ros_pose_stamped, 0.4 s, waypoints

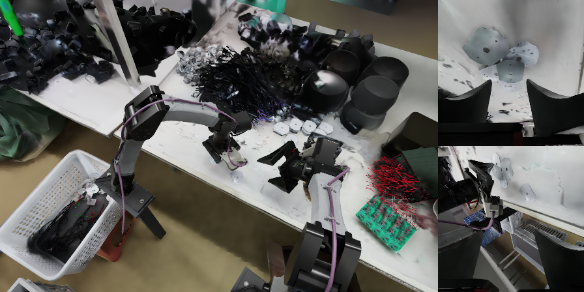R 305 -93 155, 16 74 -65, -9 -64 -76, 87. L 331 137 34, 1 1 -100, -95 32 -1, 58. Camera -92 -187 908, 43 31 -85, 59 -81 0
right_pose: {position: {x: 0.3053, y: -0.0931, z: 0.1549}, orientation: {x: -0.905, y: 0.075, z: -0.052, w: 0.415}}
right_gripper: {position: 0.0865}
left_pose: {position: {x: 0.3314, y: 0.1371, z: 0.0338}, orientation: {x: -0.582, y: 0.813, z: 0.002, w: 0.007}}
left_gripper: {position: 0.0577}

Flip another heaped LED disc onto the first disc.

right_gripper: {position: 0.0870}
left_pose: {position: {x: 0.3264, y: 0.1406, z: 0.0137}, orientation: {x: -0.595, y: 0.804, z: 0.009, w: 0.005}}
